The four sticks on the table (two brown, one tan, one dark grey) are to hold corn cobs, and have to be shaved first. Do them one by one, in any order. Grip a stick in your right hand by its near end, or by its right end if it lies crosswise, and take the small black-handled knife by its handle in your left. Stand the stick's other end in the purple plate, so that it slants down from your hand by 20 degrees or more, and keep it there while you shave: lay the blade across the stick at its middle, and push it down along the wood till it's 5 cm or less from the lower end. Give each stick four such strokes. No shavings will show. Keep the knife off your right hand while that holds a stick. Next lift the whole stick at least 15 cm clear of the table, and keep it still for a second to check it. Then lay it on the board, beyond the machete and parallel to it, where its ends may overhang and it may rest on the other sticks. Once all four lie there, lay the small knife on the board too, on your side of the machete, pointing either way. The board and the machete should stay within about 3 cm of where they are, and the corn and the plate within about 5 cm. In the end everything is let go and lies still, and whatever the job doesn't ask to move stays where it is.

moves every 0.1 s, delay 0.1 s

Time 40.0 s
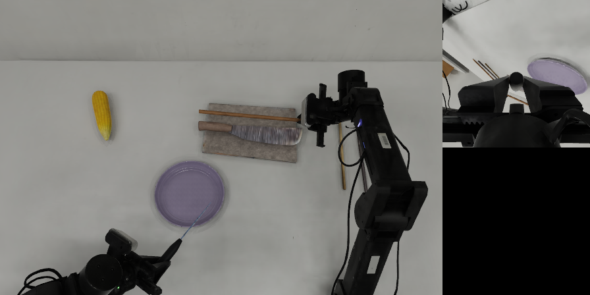C563 R552697373450580532490532406010 L467686272564566539424549542020

R510517533503499499490
R508514522
R506518517500499500490
R506522517500499500490
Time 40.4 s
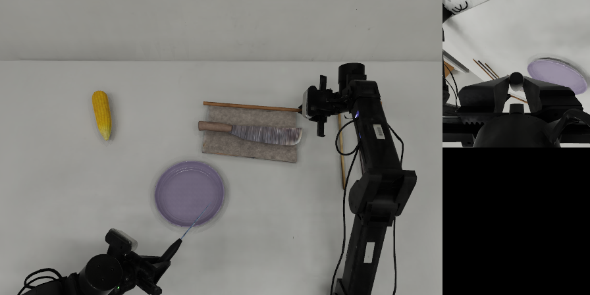C563 R555701384450579536492537407010 L467686272564566539424549542020

R507526518
R506523515500500499490
R503514509
R502514505
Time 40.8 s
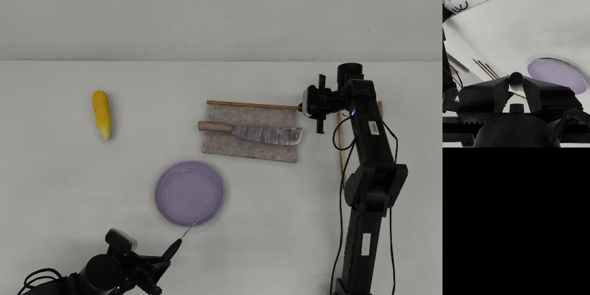C563 R557708390450579536493538408010 L467686272564566539424549542020

R502515503
R502517502
R501517501
R501516501
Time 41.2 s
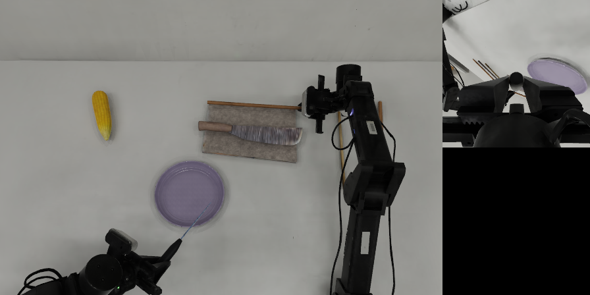C563 R557711392450578537493539408011 L467686272564566539424549542020

R501515500
R501515500
R501514500
R501512499498500500514
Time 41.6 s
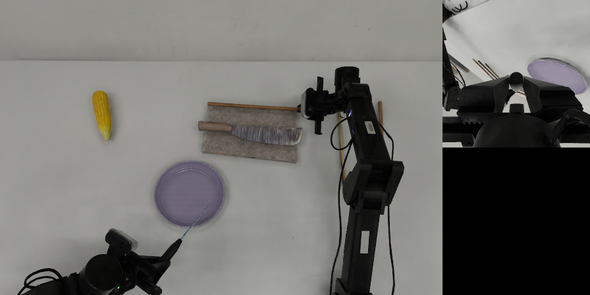C563 R558714392450578537493539408011 L467686272564566539424549542020

R501509498498500500508
R501508498498500500505
R501508498
R501508498
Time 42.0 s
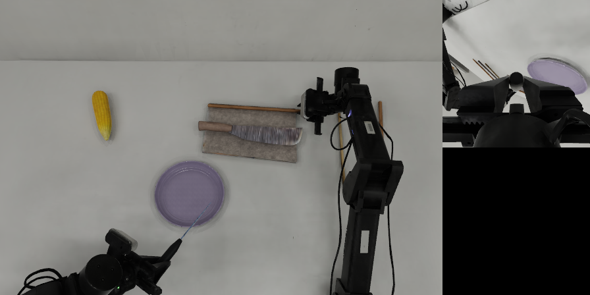C563 R558715393450578538493540408018 L467686272564566539424549542020

R501508498
R500505498
R500503498
R500502499
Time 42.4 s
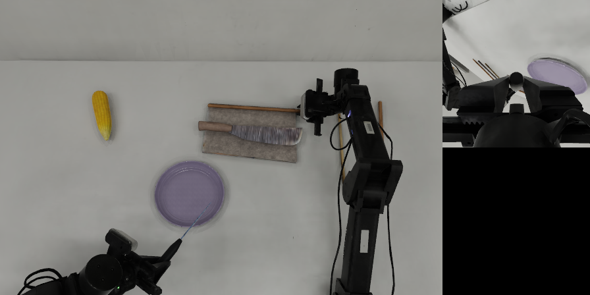C563 R558716392450578537493539408018 L467686272564566539424549542020

R500502499
hold
hold
hold
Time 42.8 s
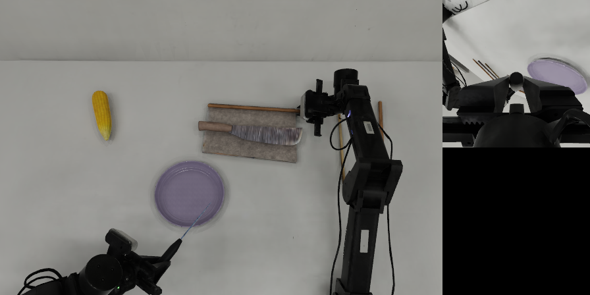C563 R558716392450579536493538408018 L467686272564566539424549542020

hold
R507489495
R514477490
R518468482500507502500
R518465477500513504500
R515469478500519505500
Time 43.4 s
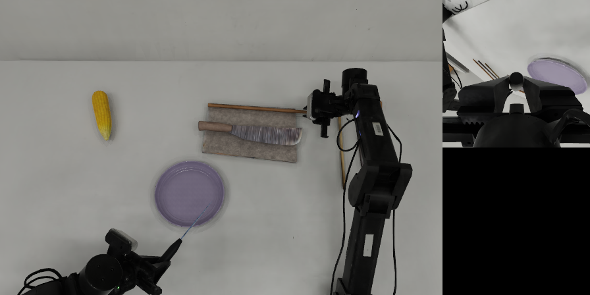C563 R562710386451579537488535407018 L467686272564566539424549542020

R511474480499521506500
R511478480499522506500
R513478480499522506500
R513477481499523505500
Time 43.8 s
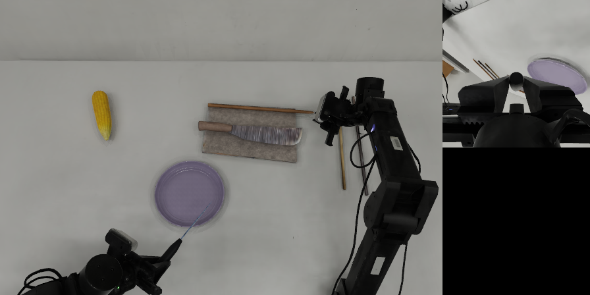C563 R566701377456577546462531413018 L467686272564566539424549542020

R513476481499523505500
R513481480499523505500
R514486479499523506500
R513495479499523506500
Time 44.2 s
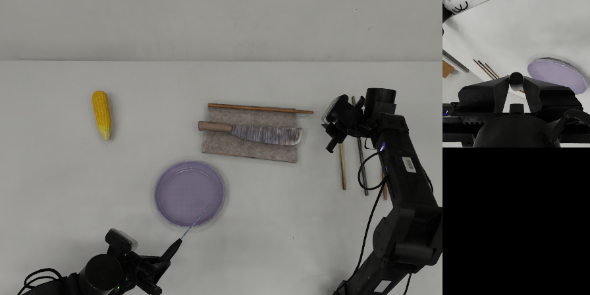C563 R570695369466577554438525426018 L467686272564566539424549542020

R513501480499523505500
R514505480500522505505
R514507480500523505505
R514508481500523505506
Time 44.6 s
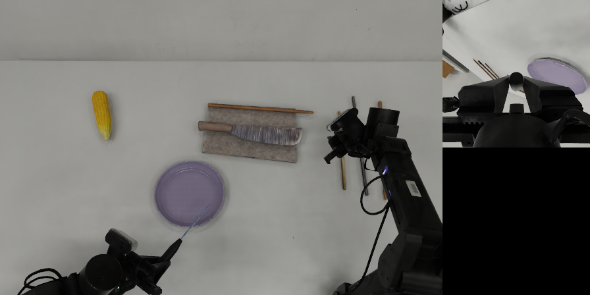C563 R574698359477578558418517445021 L467686272564566539424549542020

R514508481500523505500
R514508481500523505500
R515507481501523505500
R515507480501523504505
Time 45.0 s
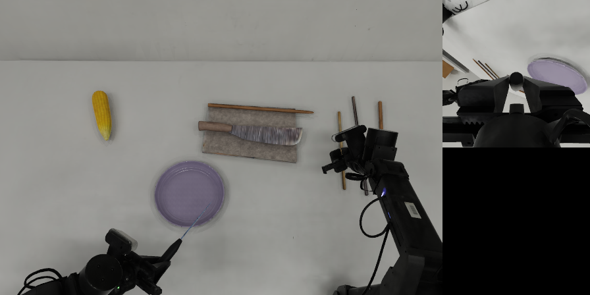C563 R579704350488579560405509469025 L467686272564566539424549542020

R515508480500523504505
R514507482500522504506
R512506484501519504500
R510503488502515503500
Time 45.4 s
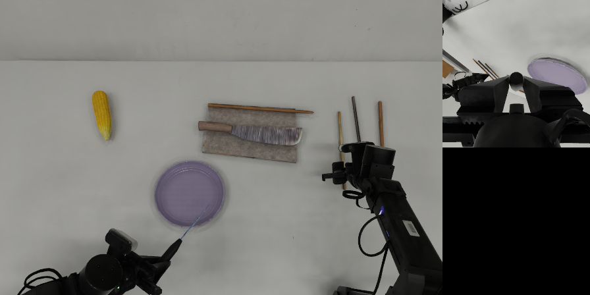C563 R583709342500581559400503495032 L467686272564566539424549542020

R508504495502510501500
R506504500503506500500
R505504501503504499500
R504503502503503499500
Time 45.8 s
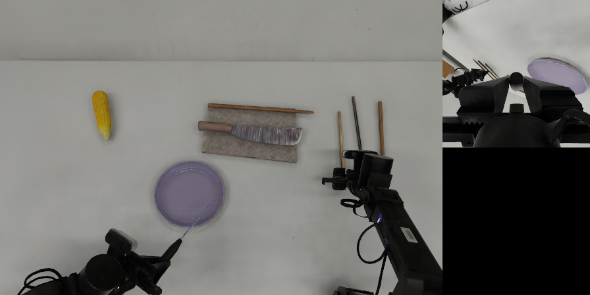C563 R585713339504582558400500506032 L467686272564566539424549542020

R504502503503502499500
R504502502503502499500
R503502502502502499500
R503501503502502499500
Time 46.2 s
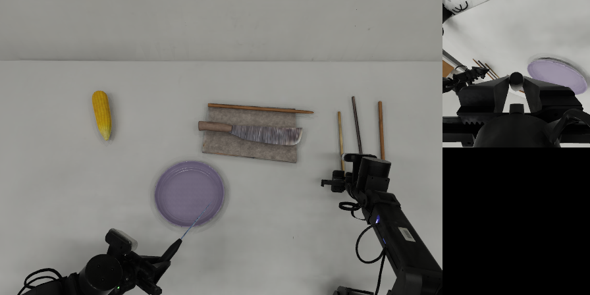C563 R585716338505582558400500508032 L467686272564566539424549542020

R503498503503501499500
R503495503503501498500
R503494504503501498500
R503494504503501499500
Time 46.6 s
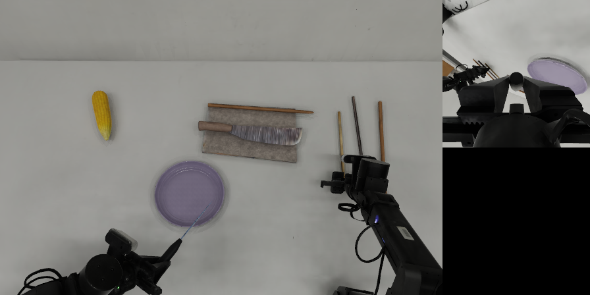C563 R586717338505582557400500510032 L467686272564566539424549542020

R502494504503500499500
R502494504
R501495503
R501497502
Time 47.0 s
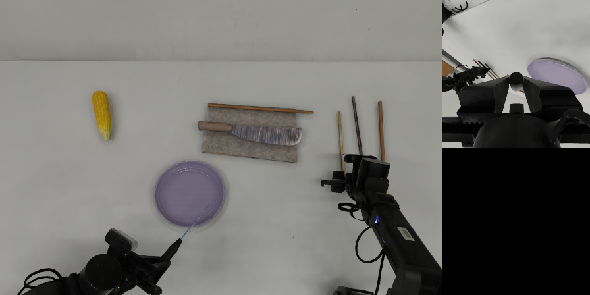C563 R586716338506581559400500510032 L467686272564566539424549542020

R501498501
hold
hold
hold
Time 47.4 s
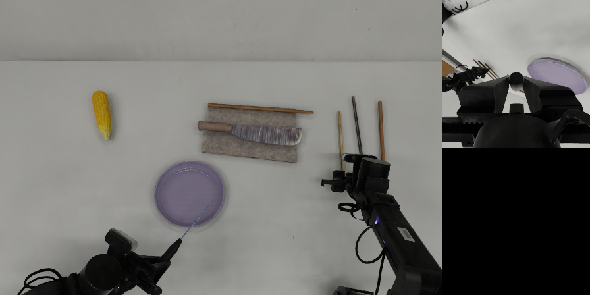C563 R586716339506580559400501510032 L467686272564566539424549542020

hold
R500503500
R500507500
R500511500
R500512499
R500508499499500500467
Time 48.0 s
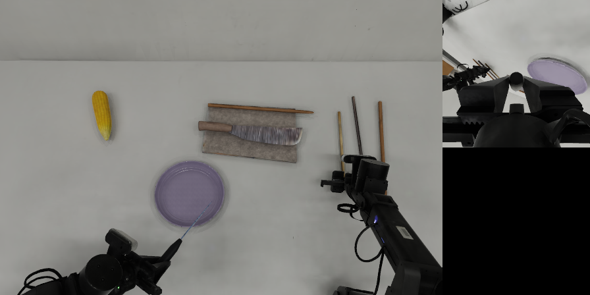C563 R586718339506580560400501510032 L467686272564566539424549542020

R500504499500500500467
R500502499500500500481
R500502499499500500493
R499502499499500500493
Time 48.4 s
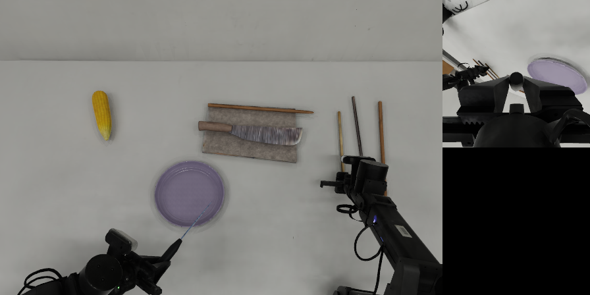C563 R586719339507580560400501510007 L467686272564566539424549542020

R499502499499500500493
R499488498
R499474498
R488464495498494499493
R477465490496488499493
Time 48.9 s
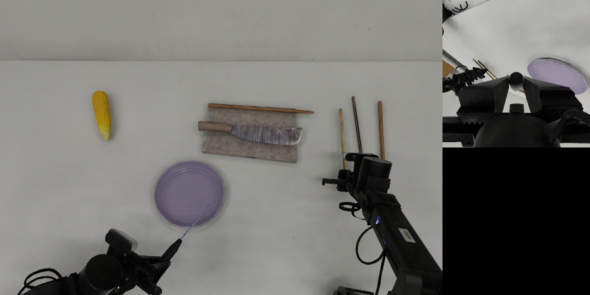C563 R586713339507580560400501509007 L467686272564566539424549542020

R468477484494483498493
R464488482493481498493
R475497487495487498493
R475495488496486498493
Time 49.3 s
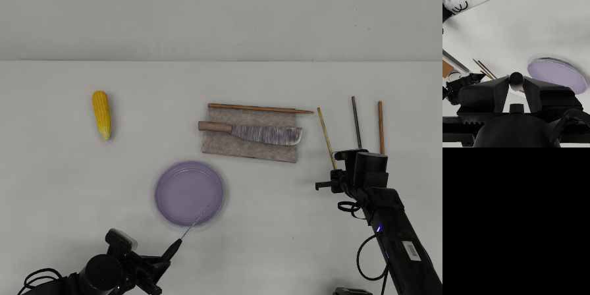C563 R575704334498583556401504490007 L467686272564566539424549542020

R470493487496483498493
R477494490497487499493
R476494489496487499493
R470492487496484498493
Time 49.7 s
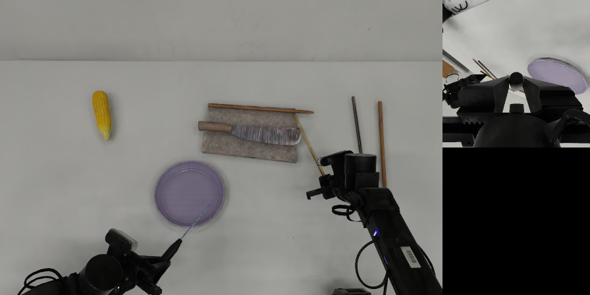C563 R566703330491586551404506472007 L467686272564566539424549542020

R476493490497487498493
R477494488496487498493
R471493486495484498493
R477494489497487499493
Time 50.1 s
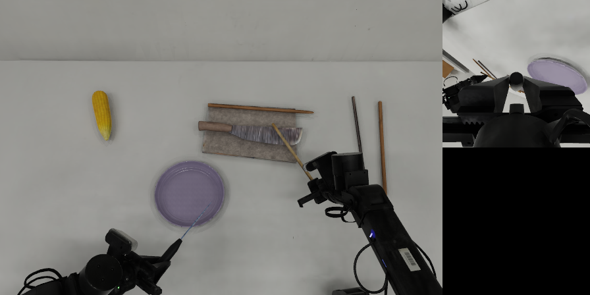C563 R556700326485588545411507455008 L467686272564566539424549542020

R477495488496487499493
R471492486496484498493
R477494489497487499493
R477494487496487498493
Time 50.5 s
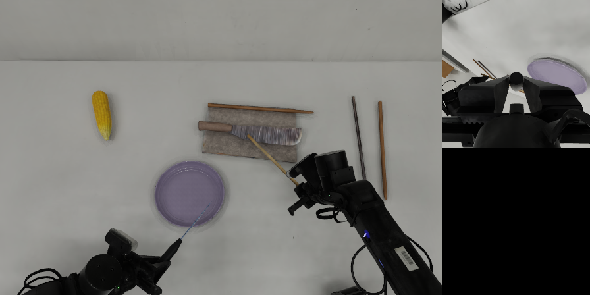C563 R547698321480590538421507440008 L467686272564566539424549542020

R471493485495484497493
R477494489496487498493
R478495488496487498493
R472493485495484498493
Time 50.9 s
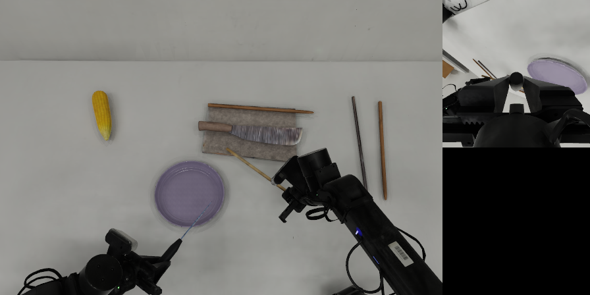C563 R538696317477593530432507427008 L467686272564566539424549542020

R477494488496487499493
R478495487496488499493
R477494487496487498493
R477494488496487499493
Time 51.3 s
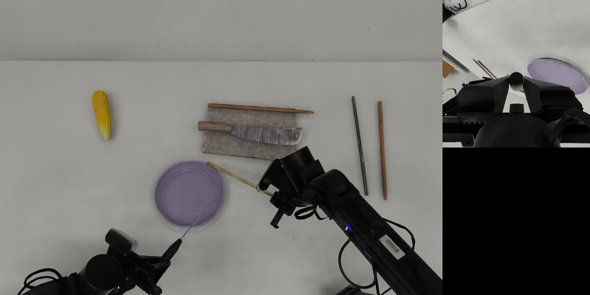C563 R529694313475594522446505416008 L467686272564566539424549542020

R482495489496489499493
R484496489496490499493
R485496490496491499493
R488497491497493499493
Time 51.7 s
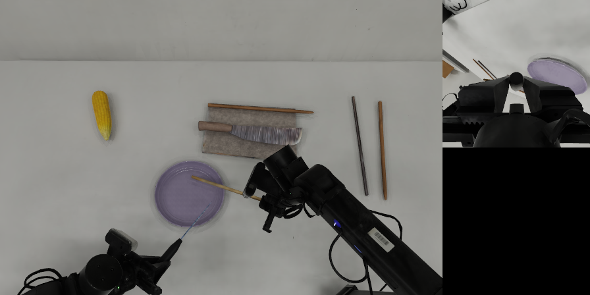C563 R522692310475596515458503409008 L467686272564566539424549542020

R490498493497495499493
R492498494497495499493
R494500495497496497493
R496502495496497494493
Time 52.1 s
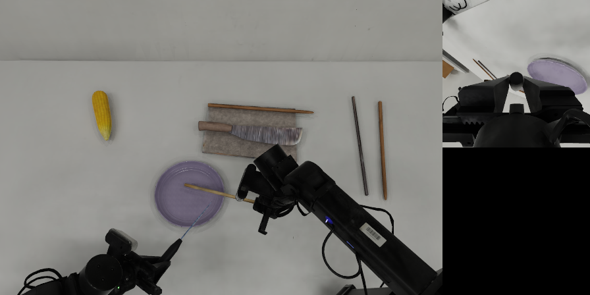C563 R519691308476596511464502407008 L467686272564566539424549542020

R499504496496499493493
R501504496496500493493
R502503497496501494493
R501503497497501494493
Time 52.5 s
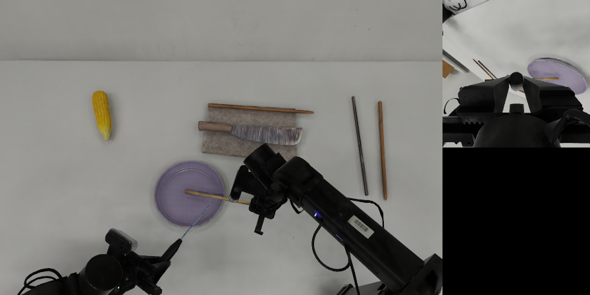C563 R518693307483598507466501406008 L467686272564566539424549542020

R501502497498500495493
R502502497498500497493
R503502497
R503502497
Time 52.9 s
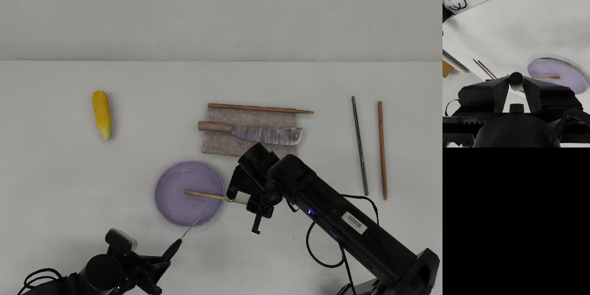C563 R518693308487599507466502406008 L467686272564566539424549542020

R503502497
R502501497
R502501497
R501501498
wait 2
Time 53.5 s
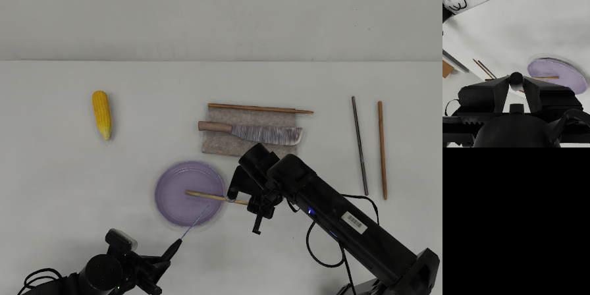C563 R518693307487599506466501406008 L467686272564566539424549542020

L509503512501500502490
L518506523501500504490
L524506529502502504490
L518502520502503501490
L519502520501503500490
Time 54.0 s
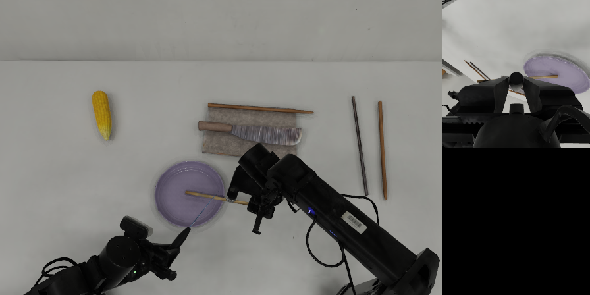C563 R518693307487599505466501406008 L472689281560570540420544541020

L522504523499503501490
L526507527498504501490
L525507513496508503490
L523509498494511505490
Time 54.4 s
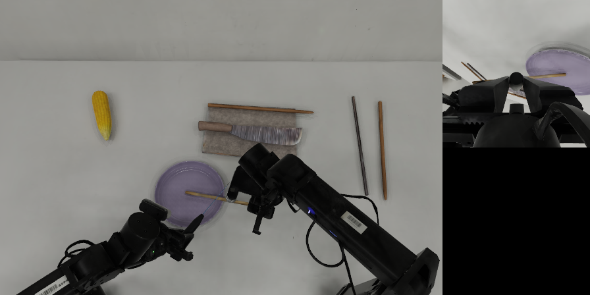C563 R518693307488599505466501406008 L480692289558573536420543543020

L510509494495507504490
L496509497496501502490
L483514501496496502490
L474520504496492503490
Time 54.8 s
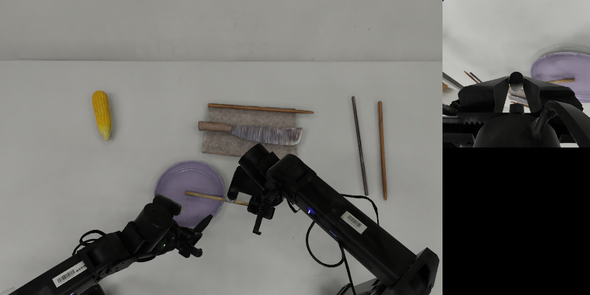C563 R518693307488599505466500406008 L482695290557576530421542544020

L471522506496490504490
L471521507496490503490
L471521508496489503490
L473519508496489503490
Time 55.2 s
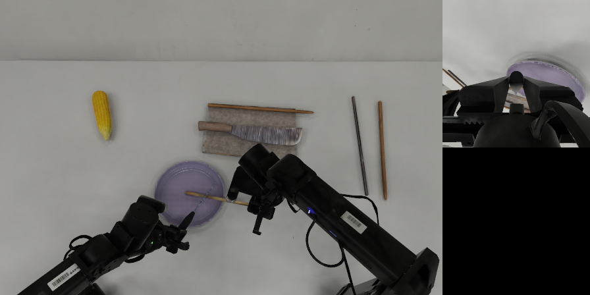C563 R519693307488599505466500406008 L471702293550579535414540531020

L481508506499492501490
L488497504502495498490
L505487498503502497490
L518483492503509497490
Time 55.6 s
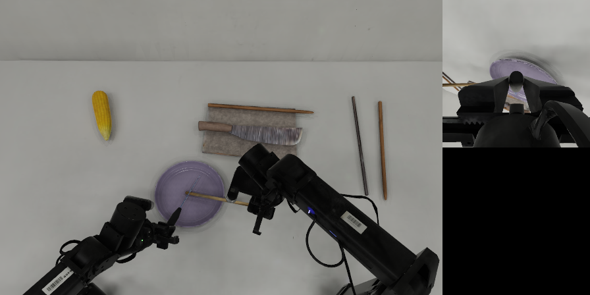C563 R519693307488599505466500406008 L465703295547579540412541524020

L526480489503512497490
L527479489503512496490
L528478490502511497490
L529477490502511497490
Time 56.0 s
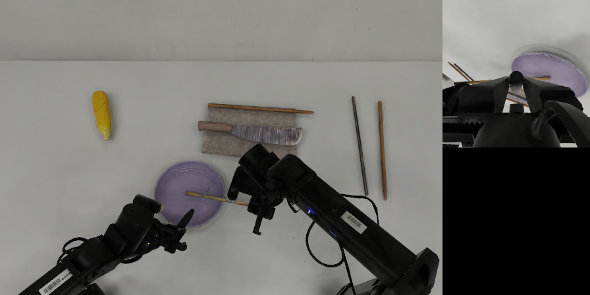C563 R519693307488599505466500406008 L474695292555575537418543537020

L526492489498511501490
L522509487495510505490
L508515491495505505490
L496511497497500503490
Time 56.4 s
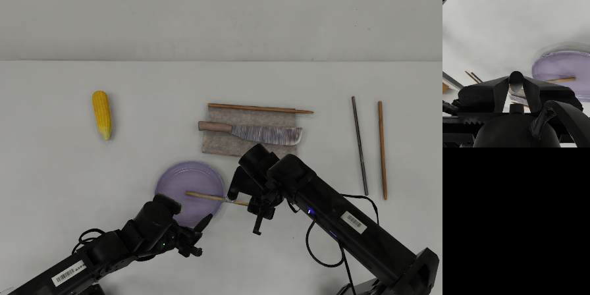C563 R519693307488599505466500406008 L483694289558577528422542546020

L482513503497495502490
L474519506497492503490
L471521507496490503490
L472520507496490503490
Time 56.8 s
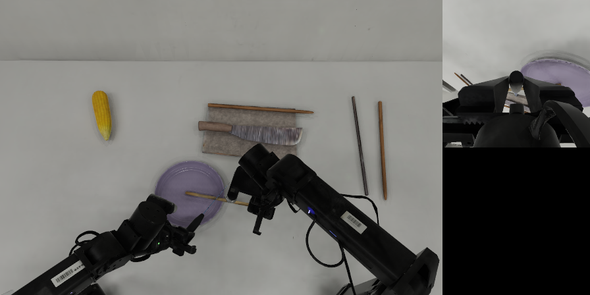C563 R519693307488599505466500406008 L477699291553579530417541539020

L473519508496489503490
L473519508495489503490
L480508506498492501490
L488498503502495498490
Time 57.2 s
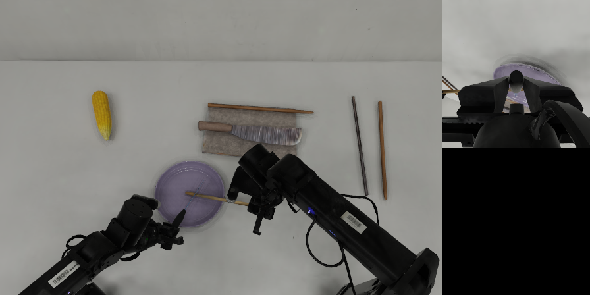C563 R519693307488599505466500406008 L467705295546582534411539524020

L506487497504503496490
L519483492503509496490
L527479490503512496490
L528478489503512496490
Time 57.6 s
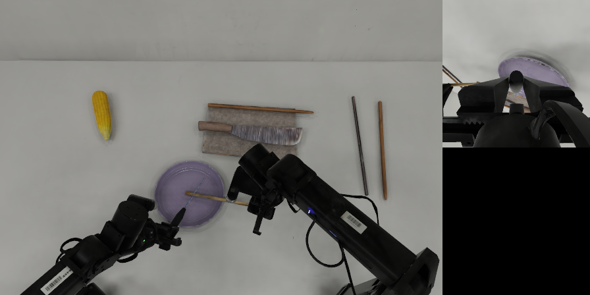C563 R519693307488599505466500406008 L469700294551578537414542530020

L528478489503512497490
L528478490503511497490
L526493489498511501490
L523508488495510505490
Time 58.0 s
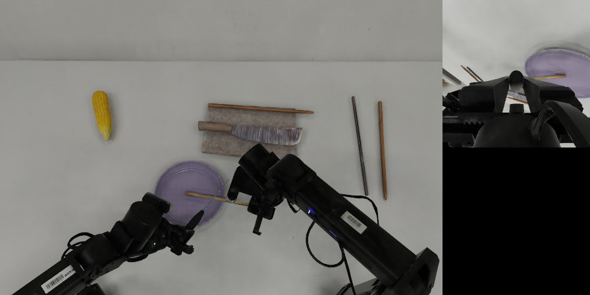C563 R519693307488599505466500406008 L480692290559575531421543544020

L509514492495505505490
L495511497497500503490
L482513503497495502490
L474518506496492503490
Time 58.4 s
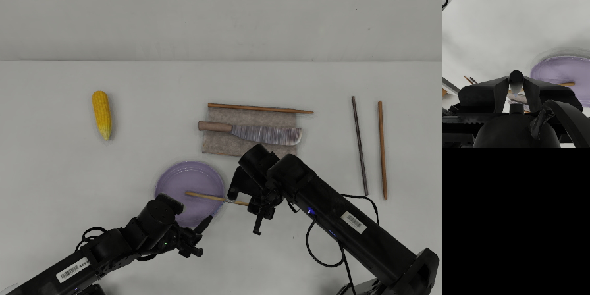C563 R519693307488599505466500406008 L482695289556579526421542545020

L471520507496490503490
L472520507496490503490
L473519507496490503490
L474519507495489503490
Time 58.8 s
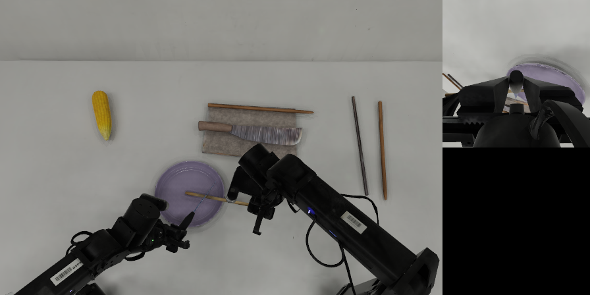C563 R519693307488599505466500406008 L471702293549582530414540531020

L481508505498492501490
L488497504501495498490
L505487497503502496490
L518484491504509496490
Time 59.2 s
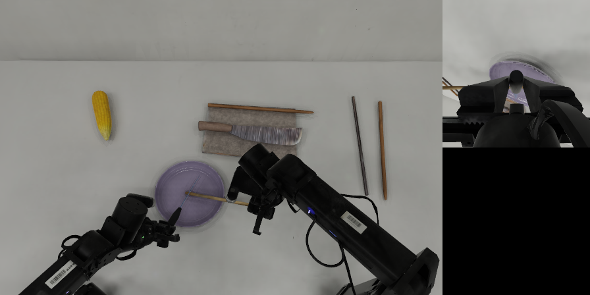C563 R519693307488599505466500406008 L465703295546581535411540523020

L527480488504512496490
L528478489503512496490
L528477491503511497490
L528478491502511497490
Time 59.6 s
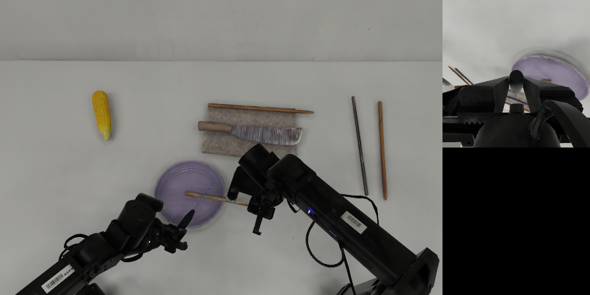C563 R519693307488599505466500406008 L475696292555577532418543538020

L525493489498511501490
L523508487494510505490
L509514491494505505490
L496512497496500503490
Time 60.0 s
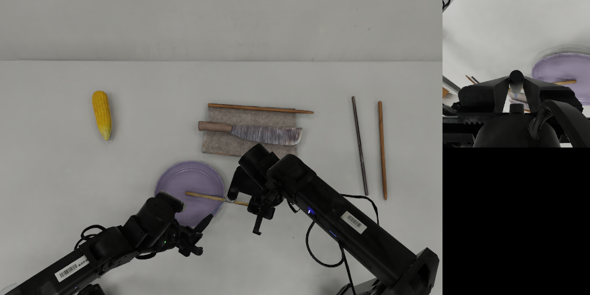C563 R519693307488599505466500406008 L483694289557579524422542546020

L482513503497495502490
L474519505497492503490
L471520506496490503490
L472520507496490503490
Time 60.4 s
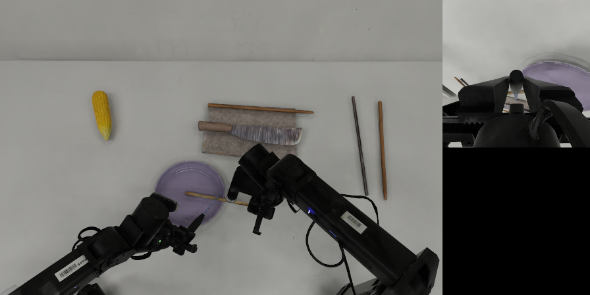C563 R519693307488599505466500406008 L477699291552581526417541539020

L472519508495489503490
L474518508495489503490
L484511504496494502490
L491501501500497500490
